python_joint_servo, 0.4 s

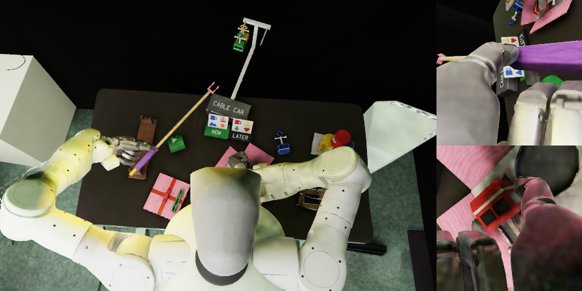R joints 91 -25 -44 107 -139 26 -34, 392 -67 42, 54 -33 -78, -52 -85 0, 57, tips -38 -63 203, -35 -128 203, -15 -76 100, 4 -80 92, 22 -87 79. L joints 137 -63 -78 94 10 32 -18, 387 267 201, -15 -97 -19, 29 14 -95, 17, tips -31 91 191, -31 116 192, -12 79 98, 5 80 91, 25 86 80. Camera 5 4 1310, 34 2 -94, 4 -100 -1
right.servo_j([1.596, -0.436, -0.760, 1.872, -2.431, 0.458, -0.585])
right.gripper.move(0.057)
right.move_thumb(-0.038, -0.063, 0.203)
right.move_index(-0.035, -0.128, 0.203)
right.move_middle(-0.015, -0.076, 0.100)
right.move_ring(0.004, -0.080, 0.092)
right.move_little(0.022, -0.087, 0.079)
left.servo_j([2.389, -1.102, -1.353, 1.638, 0.171, 0.554, -0.314])
left.gripper.move(0.017)
left.move_thumb(-0.031, 0.091, 0.191)
left.move_index(-0.031, 0.116, 0.192)
left.move_middle(-0.012, 0.079, 0.098)
left.move_ring(0.005, 0.080, 0.091)
left.move_little(0.025, 0.086, 0.080)

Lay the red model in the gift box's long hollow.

right.servo_j([1.617, -0.445, -0.754, 1.899, -2.421, 0.471, -0.581])
right.gripper.move(0.060)
left.gripper.move(0.000)
left.move_thumb(-0.031, 0.091, 0.192)
